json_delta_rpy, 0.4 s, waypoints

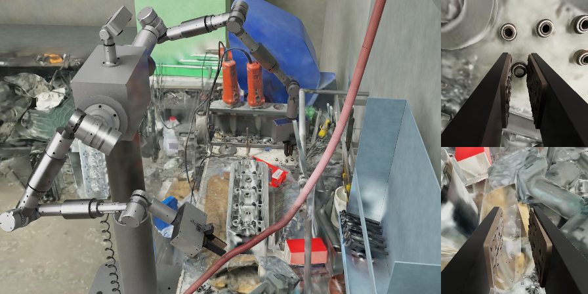R 372 -437 157, 78 2 -62, 0 -100 -2, 19. L 588 284 27, 0 0 -100, -92 -39 0, 12. Camera 487 -1560 1301, -9 82 -56, 99 10 0

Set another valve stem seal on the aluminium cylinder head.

{"right": {"position": {"x": -0.2, "y": -0.1, "z": -0.1}}, "left": {"position": {"x": -37.2, "y": -10.0, "z": 48.8}, "rotation": {"roll": 0.2, "pitch": -0.1, "yaw": 0.0}, "grip": 0.07}}
